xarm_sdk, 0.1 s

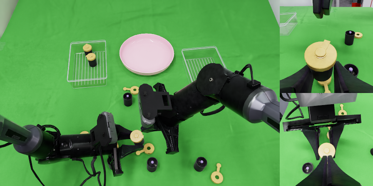R 273 -22 166, -4 58 -81, 98 19 10, 0. L 275 -4 91, 30 -89 -34, -95 -29 -7, 27. Camera 9 -25 688, 57 4 -82, 6 -100 0
right.set_servo_cartesian([273.1, -22.0, 166.2, 173.2, -35.3, 105.2])
right.set_gripper_position(0)
left.set_servo_cartesian([274.6, -3.7, 90.8, -168.0, -69.9, -84.2])
left.set_gripper_position(229)

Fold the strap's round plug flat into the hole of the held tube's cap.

right.set_servo_cartesian([272.9, -28.3, 168.4, 173.4, -35.3, 104.8])
left.set_servo_cartesian([274.6, -3.7, 90.9, -168.0, -69.9, -84.3])
left.set_gripper_position(110)
